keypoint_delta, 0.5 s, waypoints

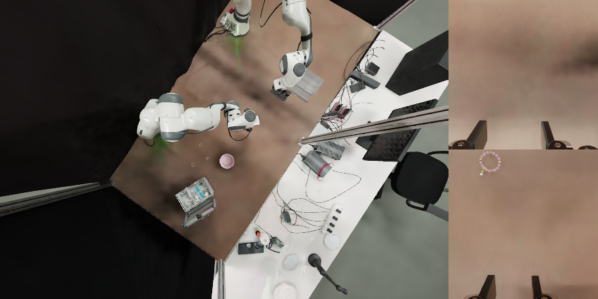R 148 1227 220, 0 100 0, 80 0 -60, 37. L 413 1180 472, -1 100 0, -81 -1 58, 55. Camera 1294, 0 100 3, 100 0 0

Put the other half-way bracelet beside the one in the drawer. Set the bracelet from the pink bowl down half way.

R419490322499500487503500512 L345540405508500498499499501
